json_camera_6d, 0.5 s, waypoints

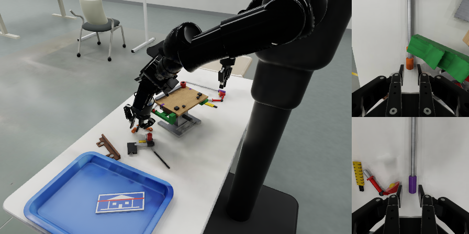R 244 -164 1277, -10 89 45, 52 -34 79, 32. L -169 43 1017, -33 66 68, 85 51 -8, 26. Camera 677, 1 -80 -60
{"right": {"position": [0.244, -0.164, 1.277], "rotation": [-0.850, -0.309, 0.427, 0.517, -0.338, 0.786], "gripper": 0.032}, "left": {"position": [-0.169, 0.043, 1.017], "rotation": [0.398, -0.552, 0.733, 0.855, 0.514, -0.077], "gripper": 0.026}}

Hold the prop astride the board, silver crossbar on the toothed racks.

{"right": {"position": [0.245, -0.150, 1.285], "rotation": [-0.852, -0.305, 0.425, 0.515, -0.341, 0.787], "gripper": 0.031}, "left": {"position": [-0.172, 0.049, 1.025], "rotation": [0.402, -0.550, 0.732, 0.853, 0.516, -0.080], "gripper": 0.027}}
